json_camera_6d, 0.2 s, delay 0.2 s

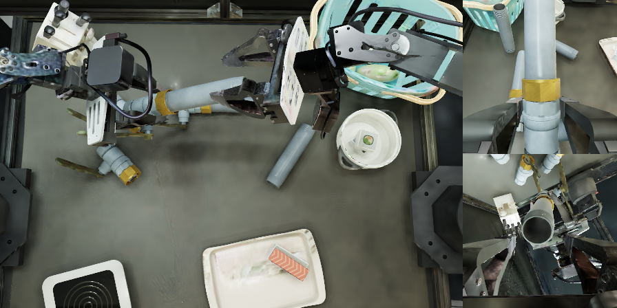R -11 -104 497, -86 8 51, -22 84 -50, 58. L -113 -78 577, 76 12 63, 1 98 -19, 36. Camera 734, 2 -15 -99
{"right": {"position": [-0.011, -0.104, 0.497], "rotation": [0.463, 0.541, 0.702, -0.221, 0.838, -0.499], "gripper": 0.058}, "left": {"position": [-0.113, -0.078, 0.577], "rotation": [0.644, -0.151, -0.750, 0.009, 0.982, -0.191], "gripper": 0.036}}

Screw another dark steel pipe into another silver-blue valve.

{"right": {"position": [0.037, -0.108, 0.473], "rotation": [0.490, 0.443, 0.751, -0.167, 0.893, -0.417], "gripper": 0.059}, "left": {"position": [-0.092, -0.021, 0.587], "rotation": [0.764, -0.081, -0.640, -0.020, 0.989, -0.148], "gripper": 0.000}}
